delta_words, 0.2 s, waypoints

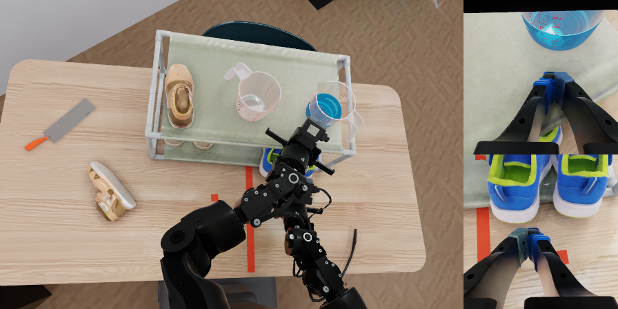R 267 785 138, 7 70 71, 99 2 -12, 0. L 281 663 240, 42 56 71, 86 1 -52, 0. Camera 864, 16 95 27, 99 -17 0

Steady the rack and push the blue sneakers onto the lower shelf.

R right 7 up 9 near 4 tipaway 2 ccw 2 tipright 1 L left 1 down 10 near 6 tipnear 2 tipleft 1
